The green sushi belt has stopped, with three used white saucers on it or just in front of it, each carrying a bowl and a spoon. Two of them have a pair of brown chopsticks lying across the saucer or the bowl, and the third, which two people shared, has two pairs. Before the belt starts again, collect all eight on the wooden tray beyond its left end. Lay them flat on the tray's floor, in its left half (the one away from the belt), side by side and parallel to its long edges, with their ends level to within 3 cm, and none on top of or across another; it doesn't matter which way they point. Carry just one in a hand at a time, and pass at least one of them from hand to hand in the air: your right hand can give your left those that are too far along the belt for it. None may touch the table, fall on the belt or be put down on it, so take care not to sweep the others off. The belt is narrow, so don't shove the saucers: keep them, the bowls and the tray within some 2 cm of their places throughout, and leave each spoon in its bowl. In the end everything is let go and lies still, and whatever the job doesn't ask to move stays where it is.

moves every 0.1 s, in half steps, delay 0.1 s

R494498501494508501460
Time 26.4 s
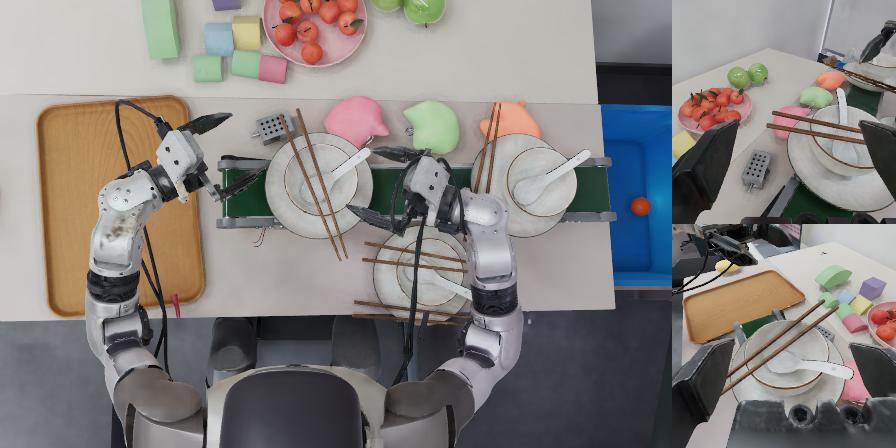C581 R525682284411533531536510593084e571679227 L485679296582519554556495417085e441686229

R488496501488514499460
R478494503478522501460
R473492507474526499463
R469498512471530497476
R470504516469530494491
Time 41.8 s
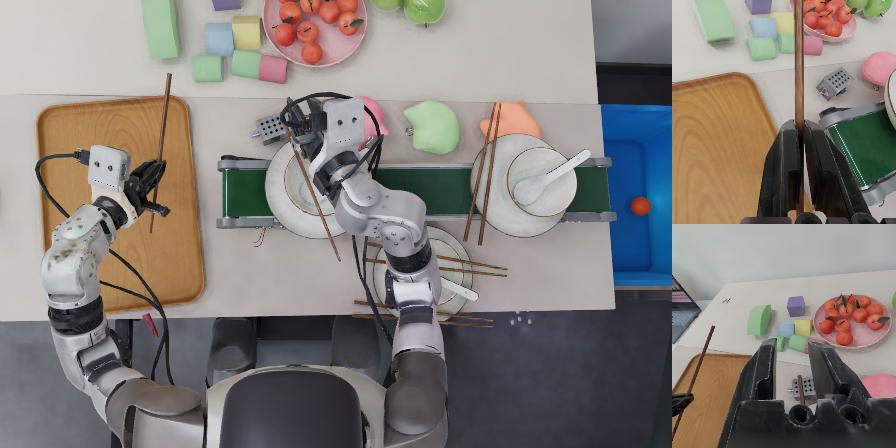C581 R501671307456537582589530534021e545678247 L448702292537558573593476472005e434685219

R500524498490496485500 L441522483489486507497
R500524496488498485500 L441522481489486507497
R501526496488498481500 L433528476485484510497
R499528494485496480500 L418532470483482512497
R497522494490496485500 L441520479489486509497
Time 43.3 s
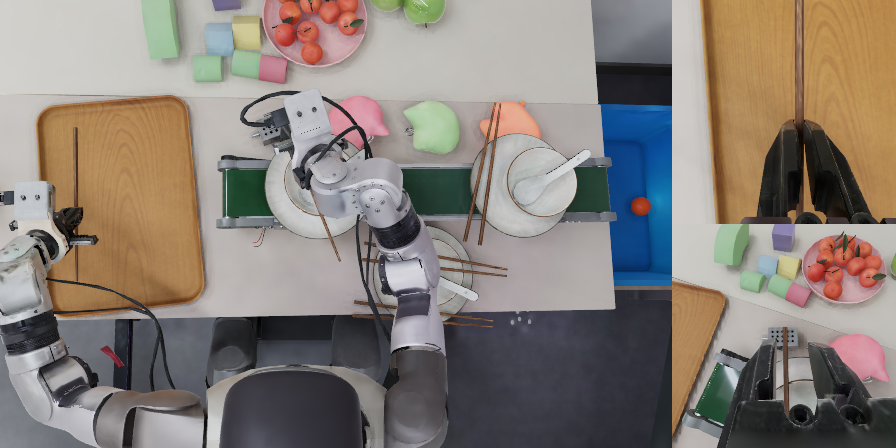C581 R500686304468569565592506538021e541669252 L413719276506583556599490504005e427677211

R502520498490498487500 L443522467489486511497
R499518494493498489500 L450520470489488509497
R500514496493498493500 L459512475491492509497
R500510498495498495500 L467512480493492507497
R500510500 L474512487497494506497
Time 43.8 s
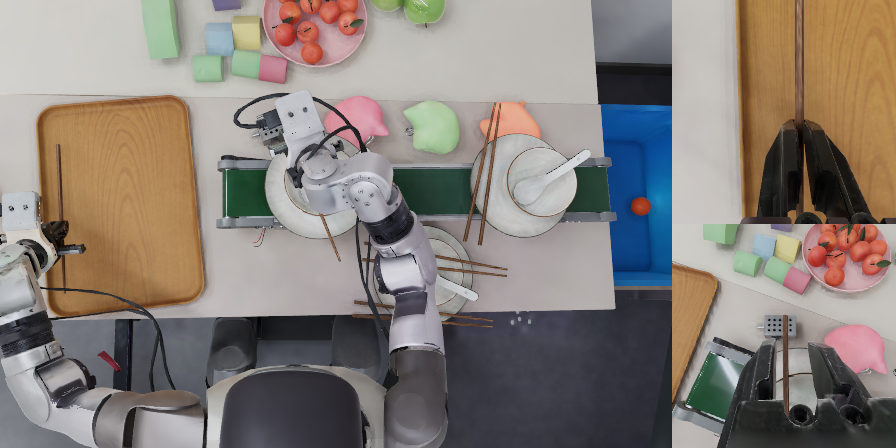C581 R500689303473575561592502538021e540668253 L406724271499587550599495511005e427677211

R500510502498500496500 L474514487497494506497
R500508502 L478512489497496504497
R500508502498500496500 L480512488497496504497
R500506502e506490503 L482512488499496504497
R502506504500500496500e506490503 L483512490499496504497
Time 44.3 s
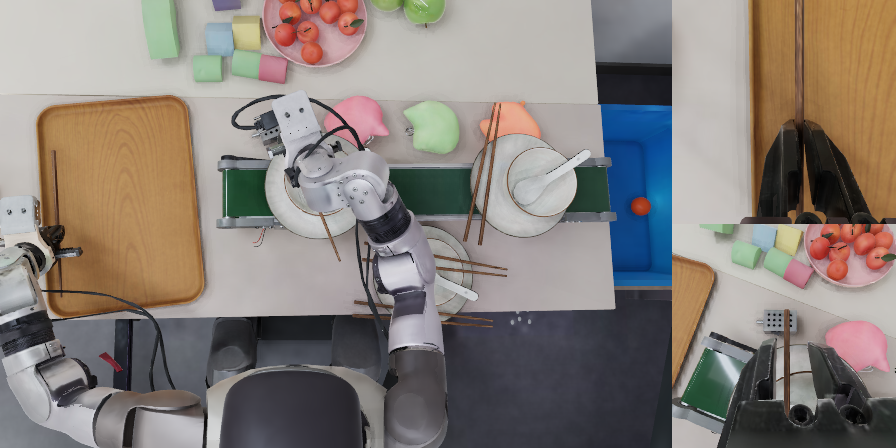C581 R500692303475577559592500539021e540668253 L403727270496587548599498512005e427677211

R500502502 L485508490
L485504490
L489500495
R498496500 L489500493
R498496500 L489498495
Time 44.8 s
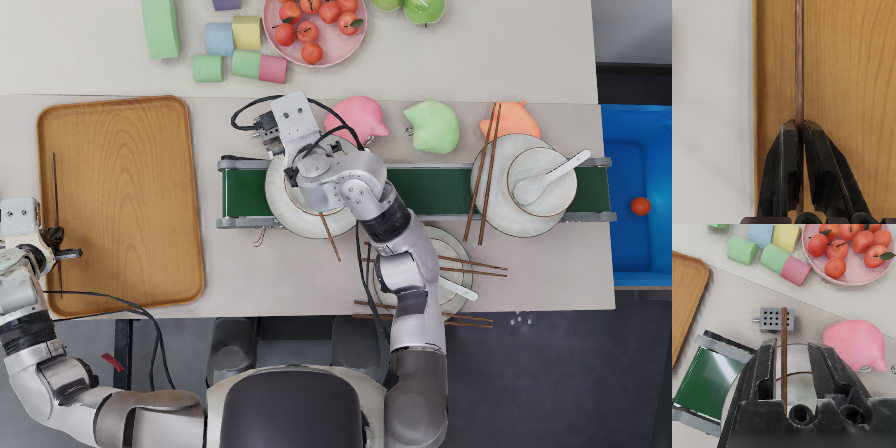C581 R500693303476577559592499539021e540667253 L403728269495588548599498513005e427678212

R500496502 L489498495
L491498493
L494496497
L496496497
L498498498
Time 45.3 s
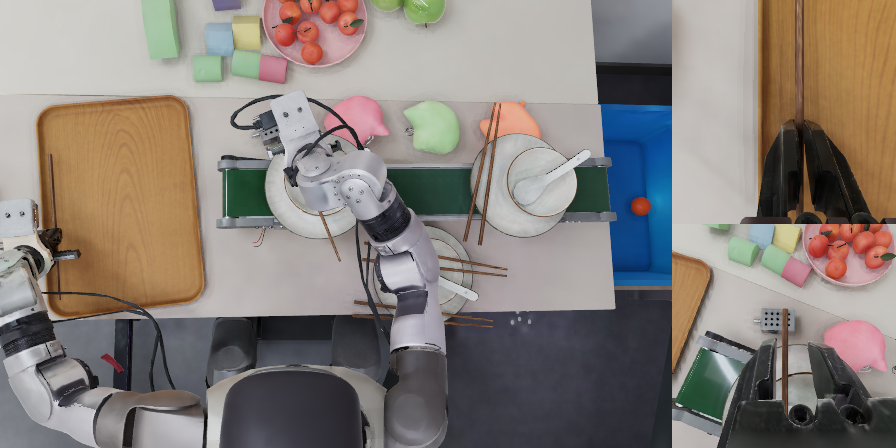C581 R500692304476577559592499539021e540667253 L402728268494588548599499514005e427678211

L498498500
hold
hold
R500504502 L498504500
R499508504 L498510500
R499516508 L498514500
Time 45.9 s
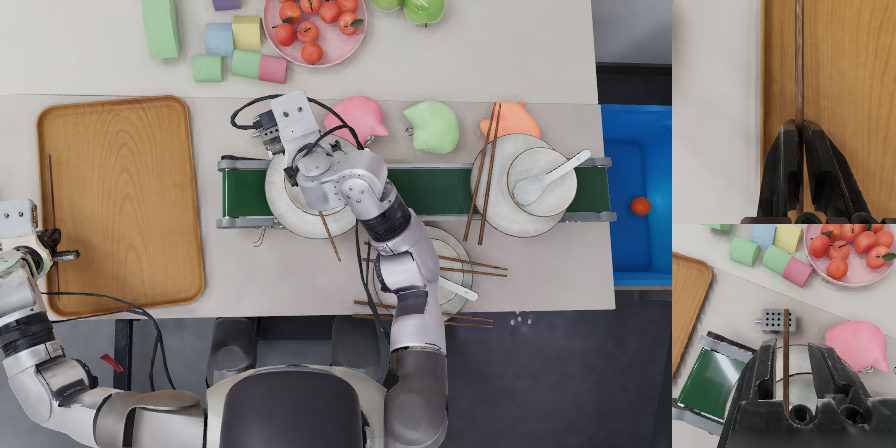C581 R500692304475577559592500540021e540667253 L401728268494588547599499514005e427678211

R499522510502502500500 L500520500
R497526510 L502524500
R497530508 L500524500
R499524504 L502518502
R498522502 L502514502
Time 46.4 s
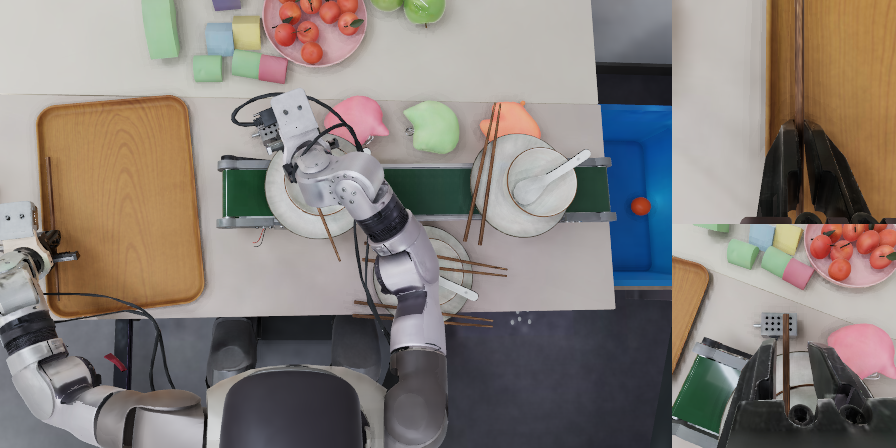C581 R499696306474576560592501539021e540668253 L400731268493588547599500515005e428678212

R498520502 L504512501
R499524504 L502512500
R498520502 L504510500
R498520502 L504510501
R496520502 L504508501
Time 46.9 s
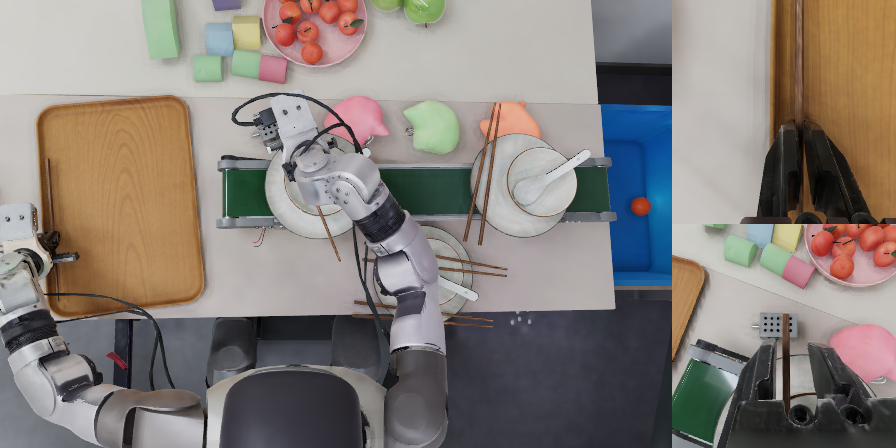C581 R499699307474576560592501539021e540668253 L399733268493588548599500514005e428679213

R498518500 L504508501
R500514498 L506506501
R500510498 L506506501
R500508498500500498478 L506506501500502498514
R500506498500500498478 L506506501500502498505
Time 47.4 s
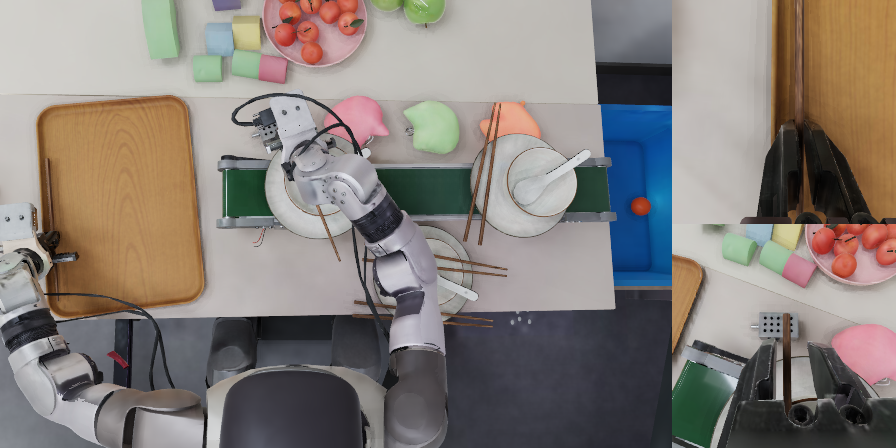C581 R499701307475576560592501538015e540669253 L399733268493588548599500514006e428679213

R500506498500500498492 L504504501
R500506498
R500506498
R500504498
R502504498
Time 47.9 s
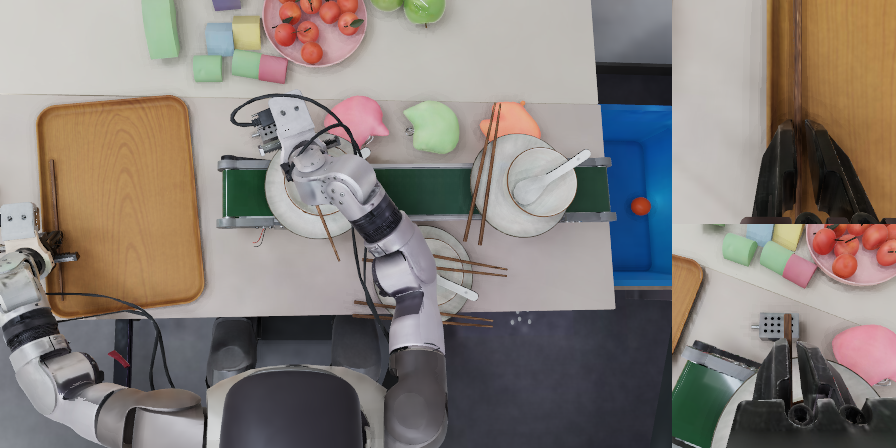C581 R498701307475576560592500538005e539669253 L399734268494588547599499514008e428679213

R500504498
R500504498
R500504498
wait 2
R500482498 L502482500
R500460498 L506464501502502500500
R492442503505502509495 L528448511507506493500
R484426514513504521496 L545438523515510488500
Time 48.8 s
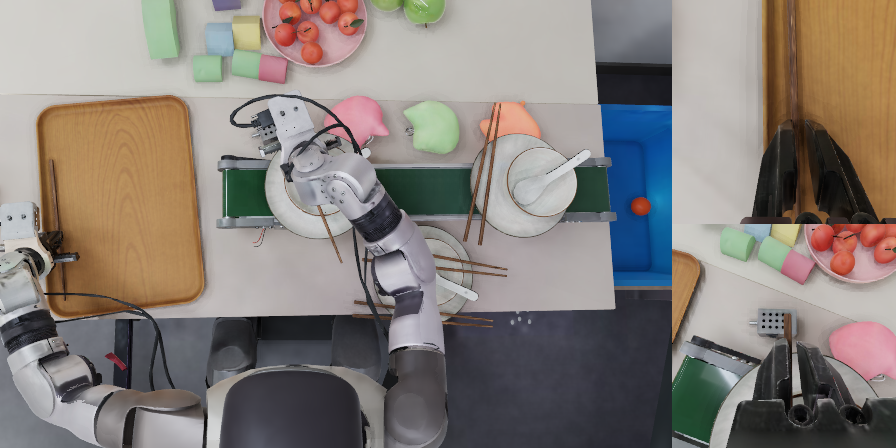C581 R499699306476577559592499538005e539668253 L401731268495588548599499512008e428678212

R478432517518504528496 L564446530518512486519
R480444519520506530496 L570454532520514483519
R480450521522506532496 L573462533522514483510
R482452520522506530496 L574466527522514483500
R484450520524508529496 L576464525522516483500
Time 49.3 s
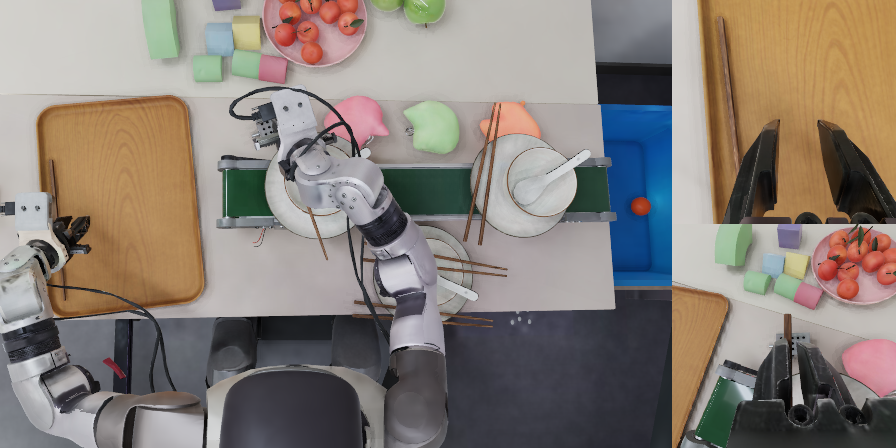C581 R495691309465565567592513536005e540670252 L416721275511580559599486500026e428679209

R484452518524508529496 L576460525522516483500
R490460513519504520496 L550472516515510488500
R489458511517504520496 L552474512513510488500
R489458509519504524496 L560470513514510486500
R489456511522506528496 L576464515520514483500
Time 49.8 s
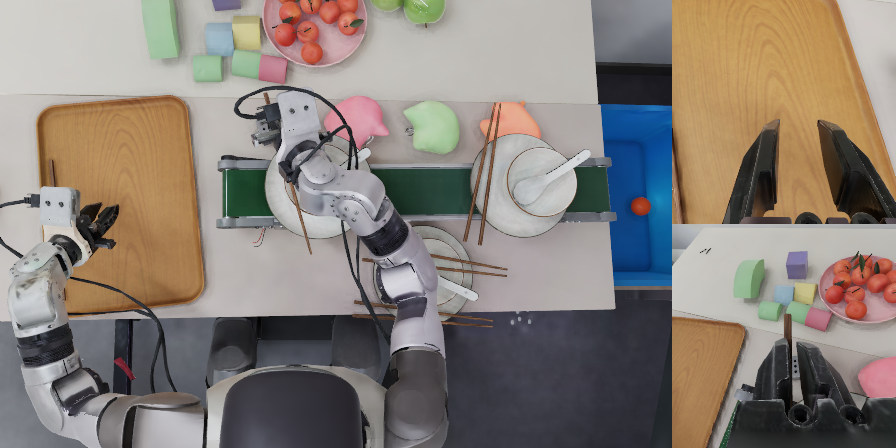C581 R492687310459553574591522534005e542674250 L428716278523571566597478489026e430682207

R491458509519504522496 L552472510515510488500
R493458509519504522496 L551470508515510488500
R495458507519504524496 L562466508516510486500
R495456505522504528496 L576460509520514483500
R495458505519504520496 L555468505515510490500
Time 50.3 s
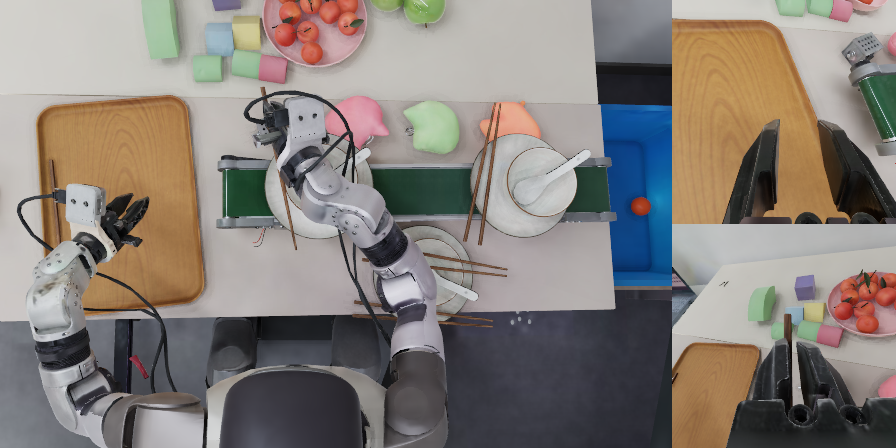C581 R491684311454539580588533534005e543679247 L442710281536560572593470478026e433686207

R497458504519504522495 L555466505515510490500
R498460502519504524496 L563462504516512486500
R500460500522504528496 L577456505518514484500
R500460500519504520496 L555466503513510488500
R502460500521504520496 L556466499513512488500
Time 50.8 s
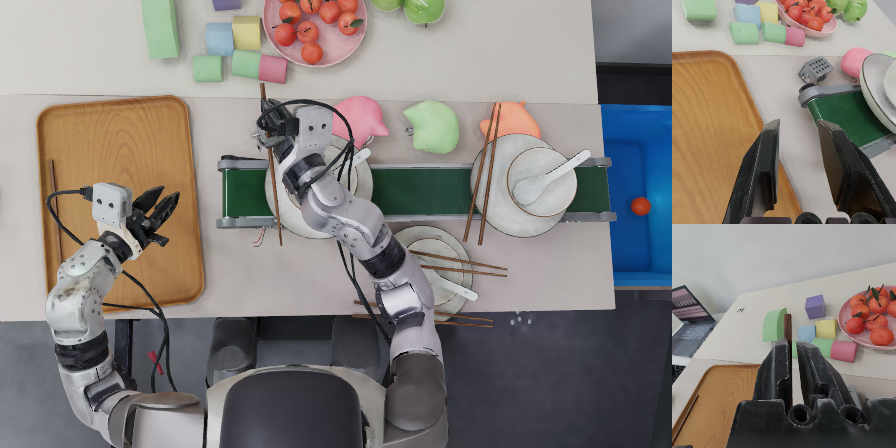C581 R491679311452522585583544535005e543684242 L456702283547546575588466466026e437691207

R501460496521502522496 L564462498514512486500
R503460494523504525496 L578454498518516484500
R501462494519502520496 L560468497513512488500
R501460492519502520496 L558468493513512490500
R503460490521502522495 L567462492515512488500
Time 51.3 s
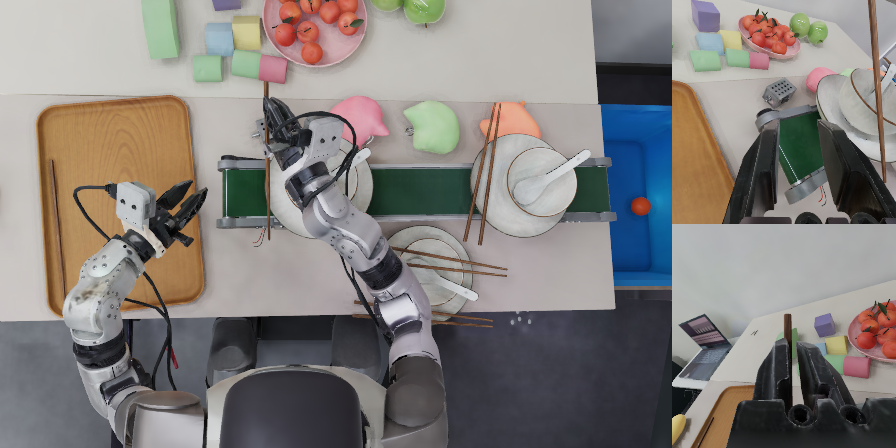C581 R491676310453507588577551537005e543688238 L467695283555535576582463457026e442694209

R505462489521504524496 L574456493516514486500
R503464492518502518496 L560466493513512488500
R503466492516502516496 L549474492509512491500
R503470492514500514496 L543476493509510491500
R501472490514500512496 L541476493509510491500
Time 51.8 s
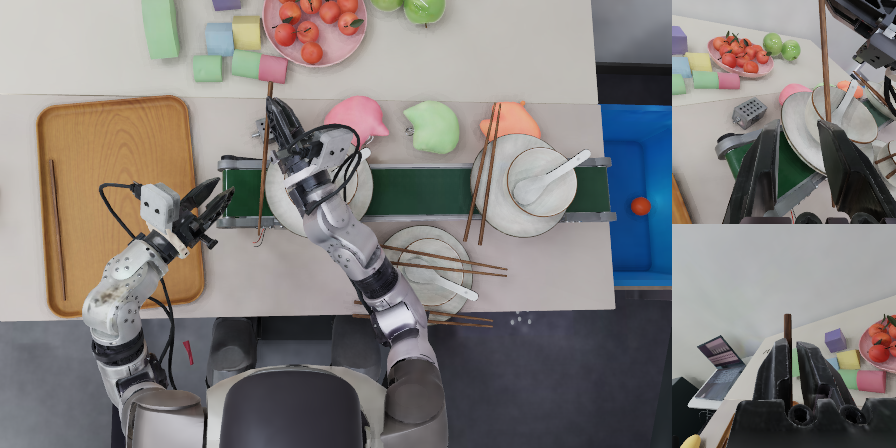C581 R493673309455494589572557540005e542691235 L477688283562524575577462449026e446696211

R501472492513500510496 L537478491507508491500
R499476492511500509496 L533482492505508493500
R499478492509500507496 L527486493503508496500
R497482494507500505496 L524492497501506496500
R497482494506500503496 L523498503501506496500
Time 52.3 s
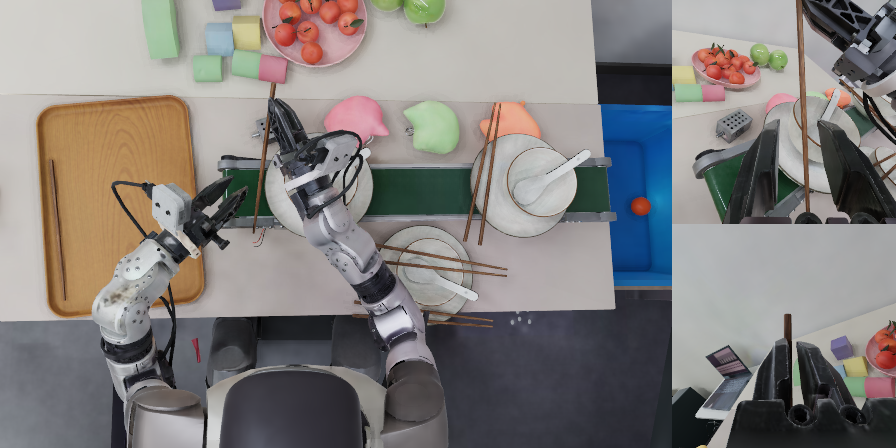C581 R493671308456488589569560542005e542692234 L482685282565518574574462445026e448697212

R498484496506498503496 L523500505
R498486496506498501496 L521502509
R498488496 L517500504
R498492498 L512500501
R500494500 L510500497
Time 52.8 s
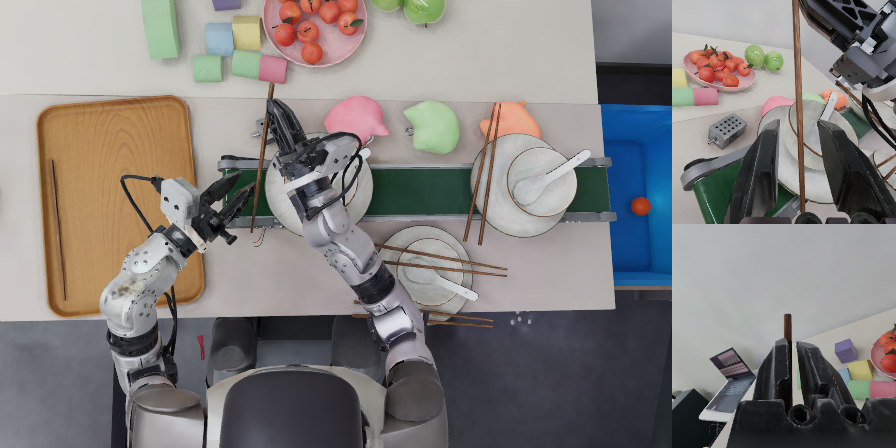C581 R493670307456485588568559544005e541692233 L485685284566518573573461443026e449697214

L510498497
L508498497
L508498497
L508498497
L506498497
L504498498
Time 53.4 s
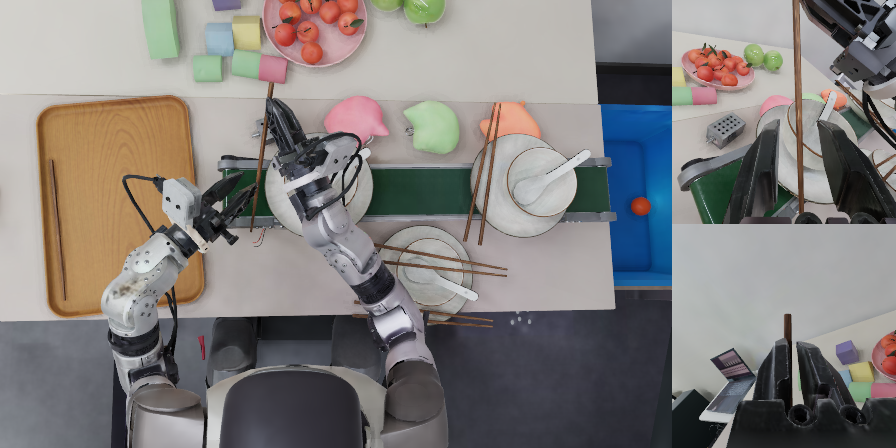C581 R493669307456485588568559544005e541692234 L486685284567517573572461443026e449698214

hold
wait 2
L509502507
L516504514
L514508518
L506510513
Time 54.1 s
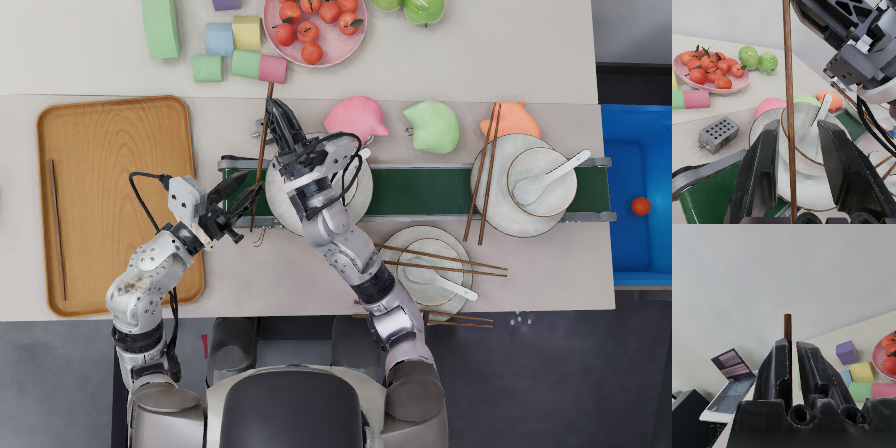C581 R493669307456485588568559544005e541692234 L488685285568516572571461442026e450698215

L503508512
L506506513
L508506515
L508508515
L508506513
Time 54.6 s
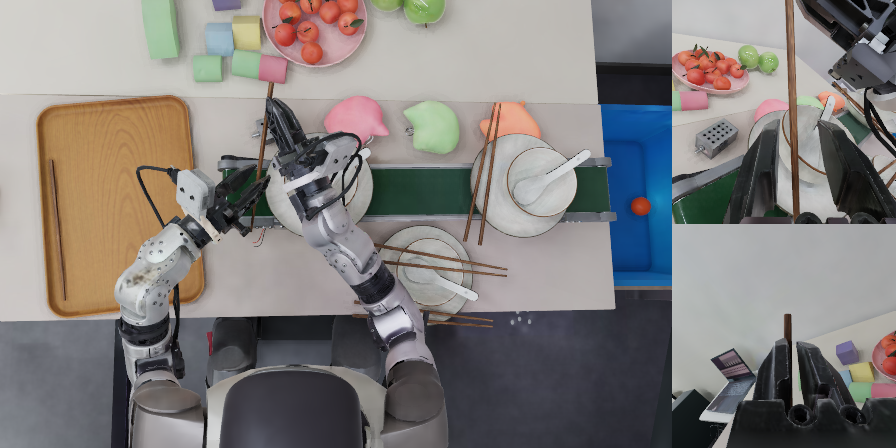C581 R493669307456485588568559544005e541692234 L490686287568516572571460442026e451698217

L503504510
L501504506
L499504504498498502475
L499502504498498502475
L498502502500498502488
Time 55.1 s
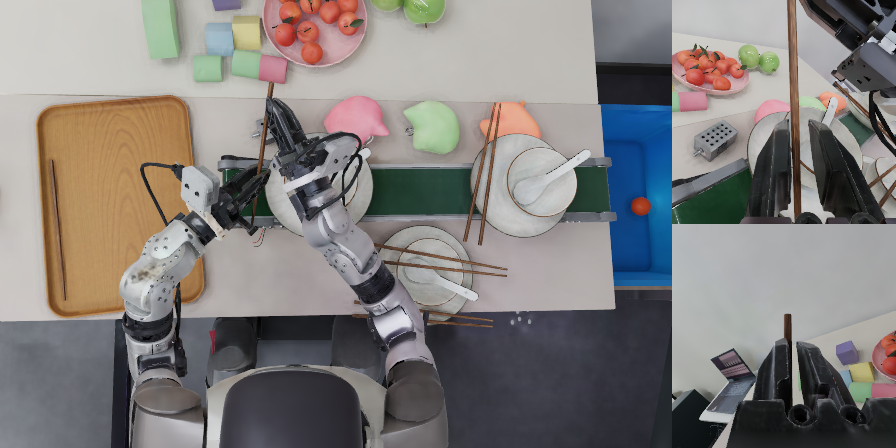C581 R493669307456485588568559544005e541692234 L491687289567517572572461443009e452698218

hold
hold
hold
hold
hold
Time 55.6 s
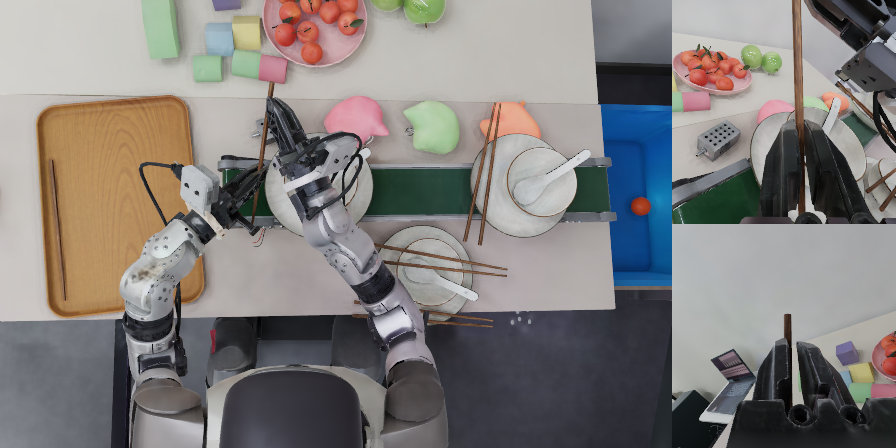C581 R493669307456485588568559544005e541692234 L491687289566517573573461443005e452698218

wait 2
R498500498500500500514
R498500498500500500514
R500500500500500500510
L496502502
L496500502
L496500502
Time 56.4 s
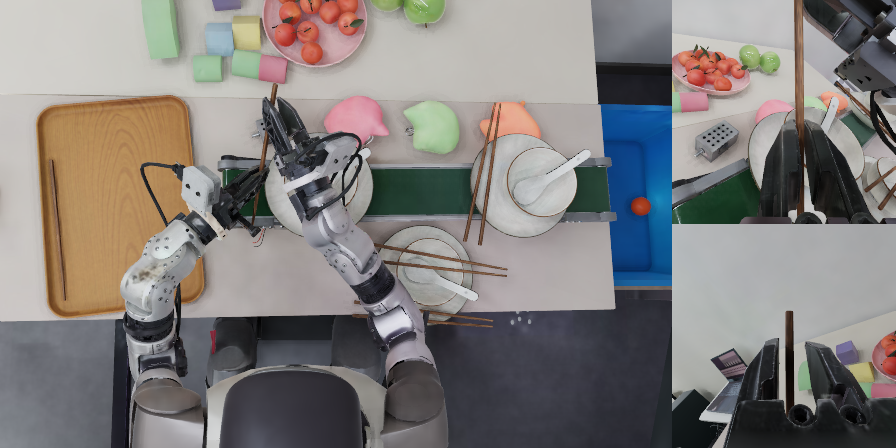C581 R493669307456485588568559544017e542692233 L491687288567517572572461442005e452698218

L496502502
R506504485 L491498505
R515506472 L485498508
R516512464501492494500 L475500511498500502497
R514516466502486486500 L467502512496498502497
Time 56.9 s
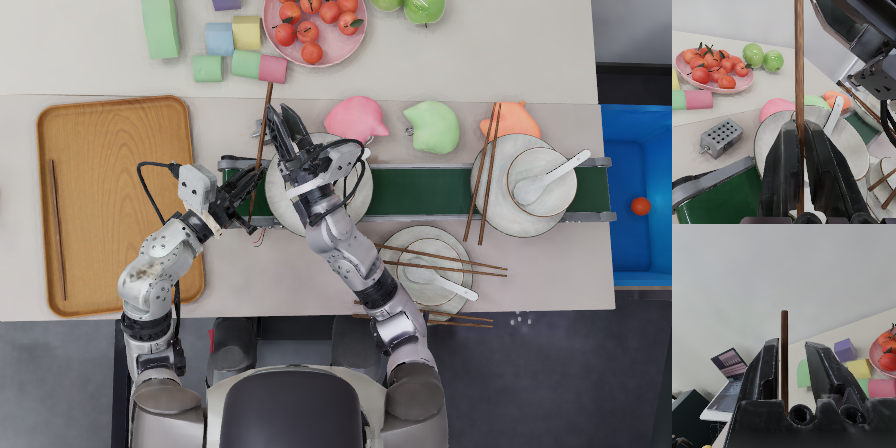C581 R495670304455485588568558544017e545692232 L488687290566519573573461444005e451697218

R505524475502476480500 L453512508493496505497
R500530484501470474500 L442520505491494507497
R503532492499470472500 L434530500487490510497
R507530495499470472500 L429536497483488512497
R508522499498480482500 L447526496489492509497
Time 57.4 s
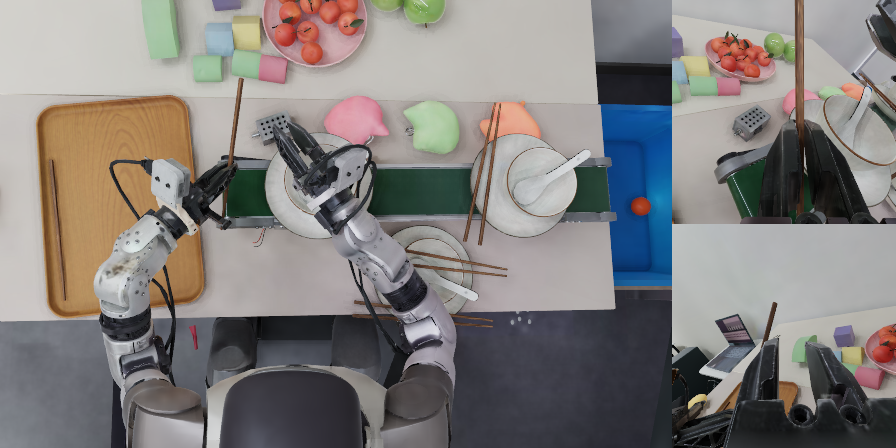C581 R496676300438494578568544558017e554690231 L478692291561527574578462450005e446695217

R512520497496480482500 L445524495489492509497
R516520496495478478500 L437530494485488512497
R516516498496484482500 L445524497487488510497
R520516496496482482500 L443524495487488510497
R525516493495478478500 L431530492486488514497
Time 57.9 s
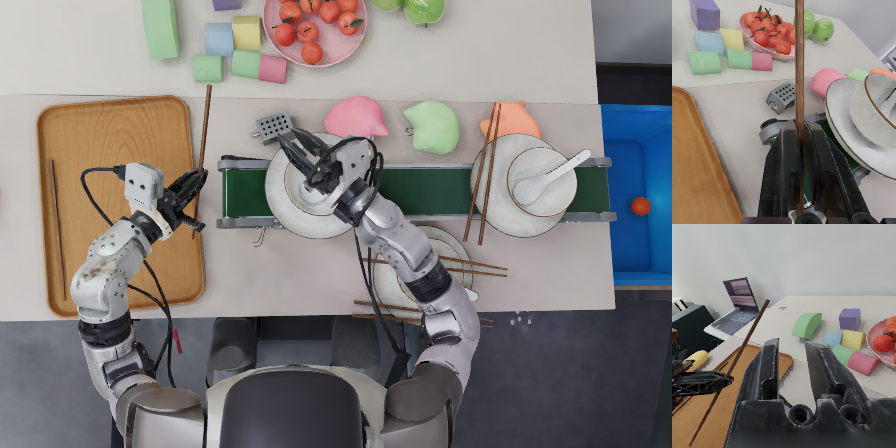C581 R498681298424508565563534570017e561684234 L466699289553540575584463460005e440692214

R524512497496484482500 L441524493487490512497
R525514493492482483500 L438524492487488512497
R531518488491478479500 L430528489486486514497
R531514492494484483500 L438522492487488512497
R533516486492484483500 L436520490487488512497
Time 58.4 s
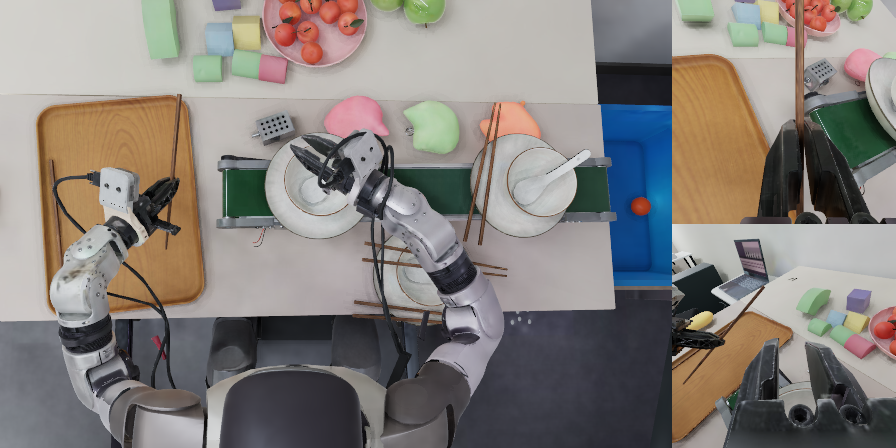C581 R503684296418522552557526578017e566678235 L454705287544552573589467470005e437690212

R540516483489480479500 L428524487486486514497
R535510490492486481500 L438518490490486513497
R538512483490484481500 L436518488488486514497
R547516476489480477500 L427520483484484514497
R545512486492486481500 L438516486487486512497
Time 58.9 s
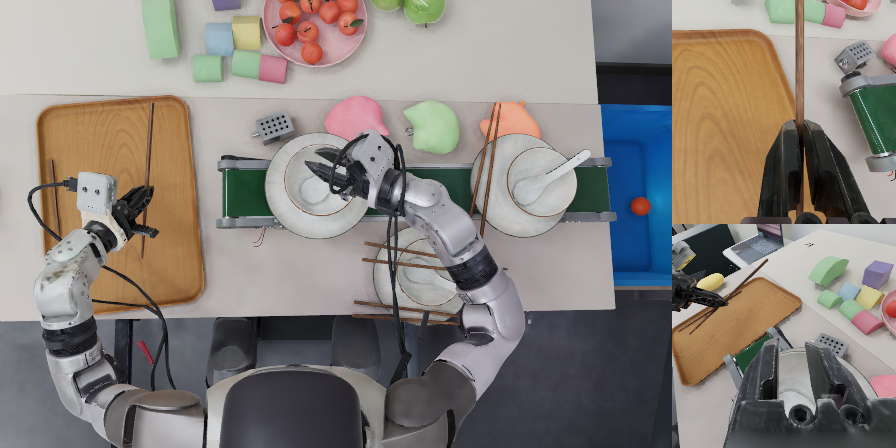C581 R510687291415540535546524585017e570671236 L441710284532564570594473481005e433686211

R544514482490486481500 L436516484487486512497
R553516473489482477500 L425520479486484516497
R548510482492488481500 L438514484488488514497
R550512478490486481500 L437514482488488514497
R557516471487482477500 L429516477486486516497
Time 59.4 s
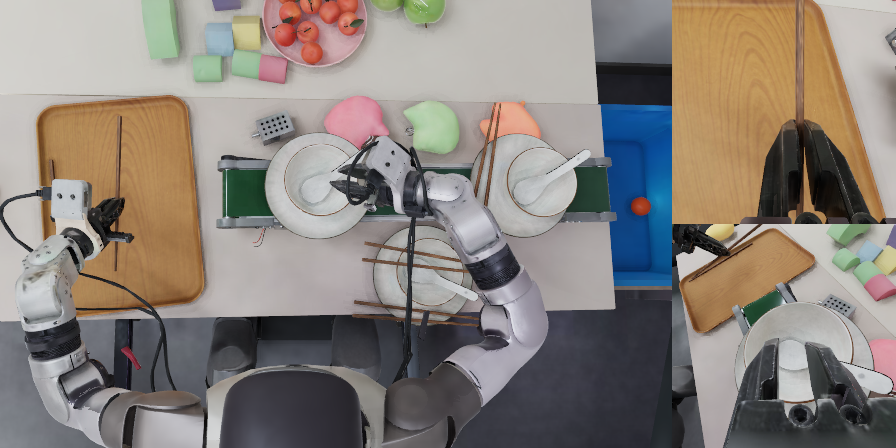C581 R517691285418554520538524589017e573664235 L431715280523572565597478491005e430683210

R550512482492488481500 L439510481490488513497
R548518478490488481500 L439510479488486514497
R555526469487484477500 L430512474486484516497
R548518480492488483500 L439508479488486514497
R548524478492486481500 L439512475488486514497
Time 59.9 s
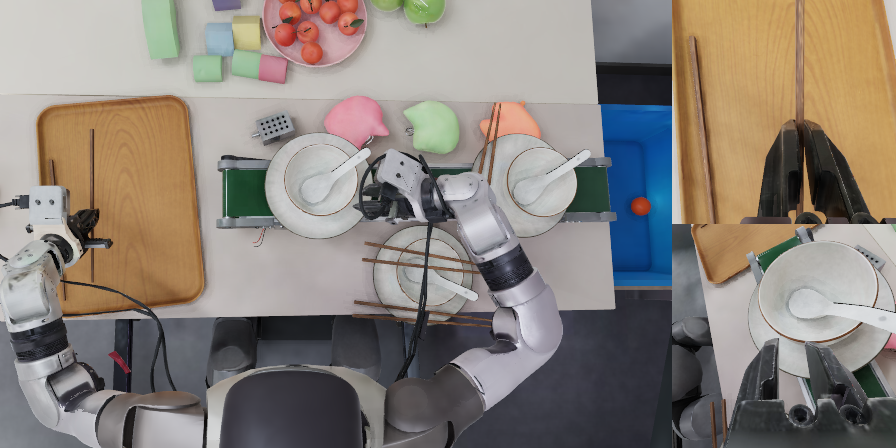C581 R527696277426567502528528592017e575660234 L419719276511580559599486501005e428680209

R551530474489484479500 L434512474486486516497
R548526480492488481500 L441506479490488515497
R542526483494490483500 L451510482492490513497
R538524483494490485500 L460508487493492511497
R536526485494492487500 L460510487493492511497
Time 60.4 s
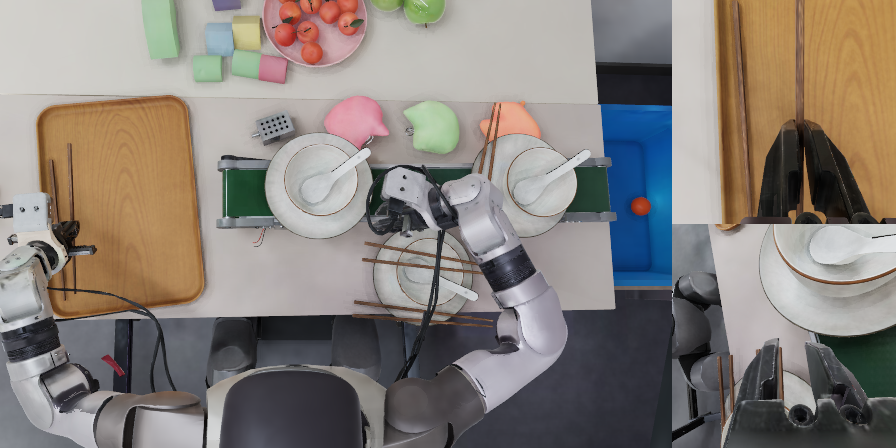C581 R535703270438577486519532593017e576659233 L410723271500586551599494510005e427678209

R533522488495494489500 L465506490495494509497
R526512495497498492500 L471498496499496508497
R520512498499500494500 L475498497499496506497
R516512498500502496500 L478498499501496506497
R516514498500502496500 L479502497499496506497
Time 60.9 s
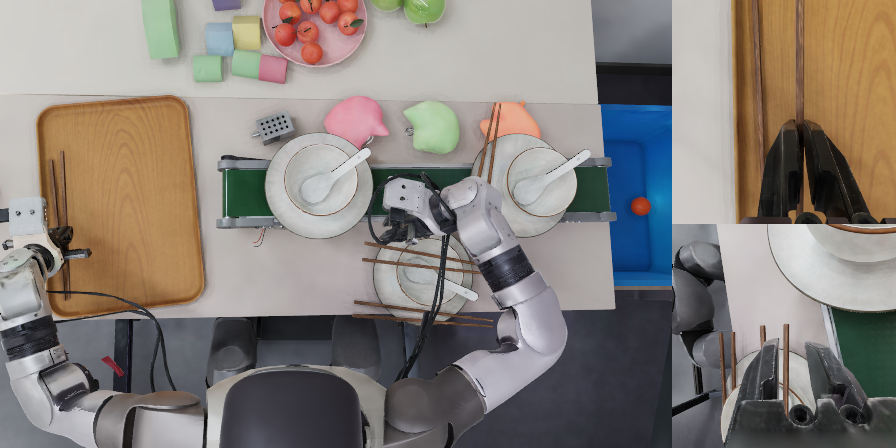C581 R538707267443580479515535593017e576659233 L407726269497588548599496513005e427678210

R514512500500502496500 L482500498501498506497
R514512500500502496500 L484504498
R514514498500502496500 L484502500
R512512499 L484502498500496504497
R508506503e500490502 L486498500
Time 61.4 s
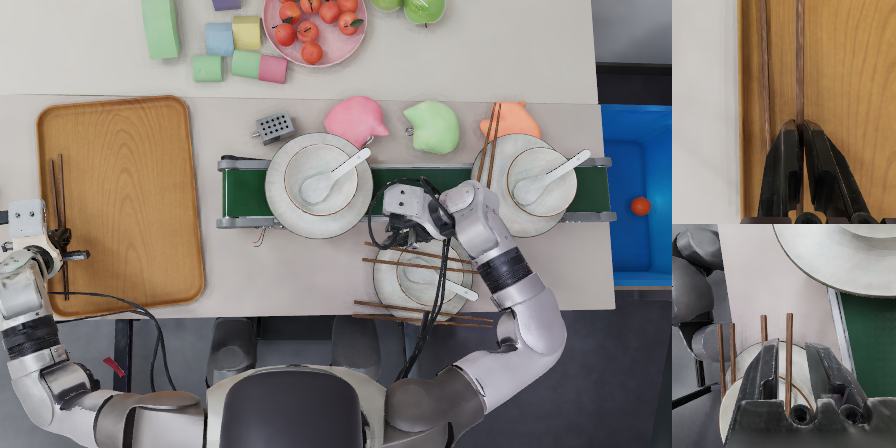C581 R540710265446581477514536592017e576660233 L406728268496588548599497513005e427678210

R507500507e500490502 L488494501
R507496505 L486492502
R507498507 L488492501
R507496507 L488492501
R505496507 L490492501
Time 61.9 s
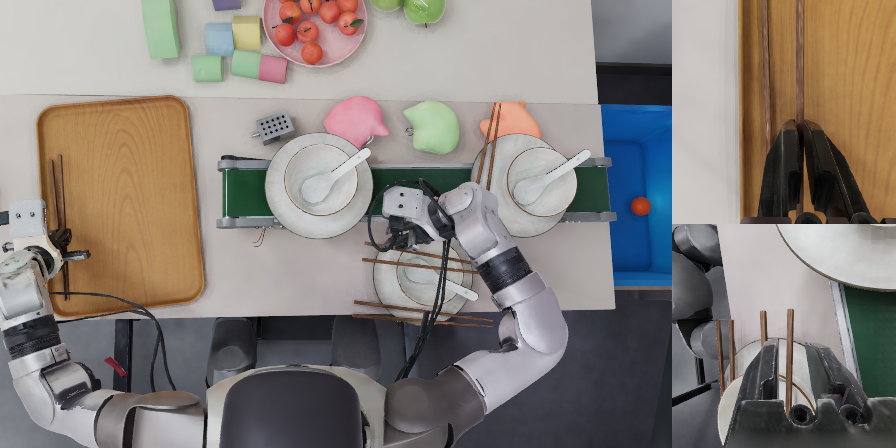C581 R541711265447582477515535592017e576659233 L405728268495588548599498514005e428679210

R503496506 L492494501
R502498504 L494496501
L496496500
hold
hold
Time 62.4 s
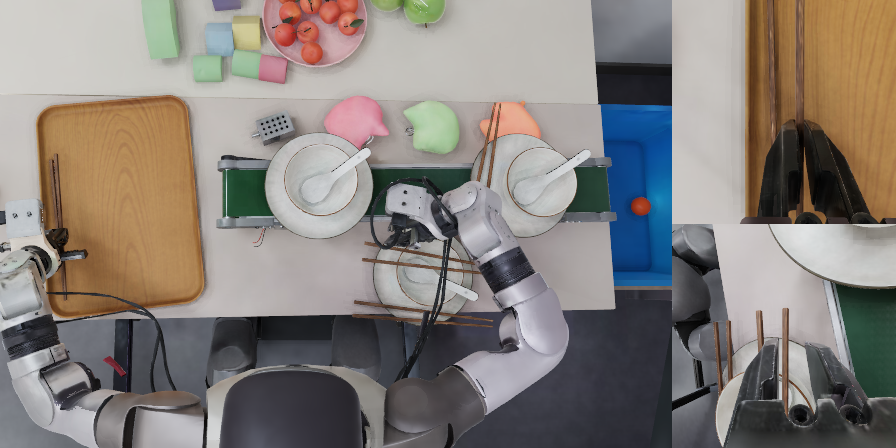C581 R541710266446581479516535592017e576659233 L404728269494588548599499514005e427679210

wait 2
R500504498500498498500 L500504500
R498510496 L500510500
R497516494502498500500 L498516500
R495524493 L500524498
R491526491 L502528498
R489524493 L504528498
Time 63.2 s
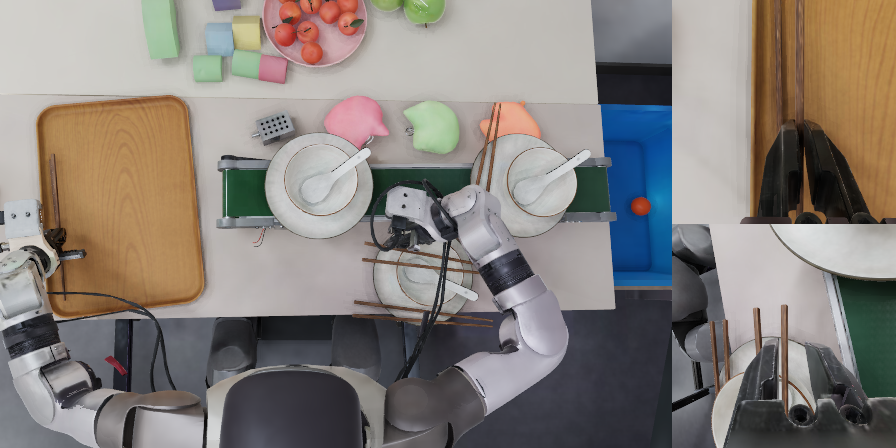C581 R541713265446581480517534592017e577660232 L403730269493587548599500515005e428679210

R491518493 L504520500
R493518493 L504516498
R493518493 L504514498
R491520491 L504514498
R493516493 L506514499
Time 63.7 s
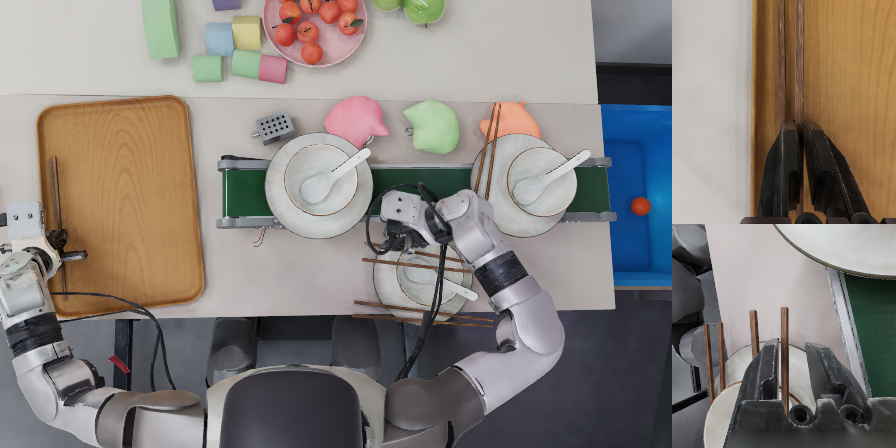C581 R540716264445581480517534592017e576661232 L402732268493587548599500515005e428680211

R493516493 L504512500
R493518493 L504510498
R495514493 L504510498
R495510495 L506508499
R498506496 L506508497
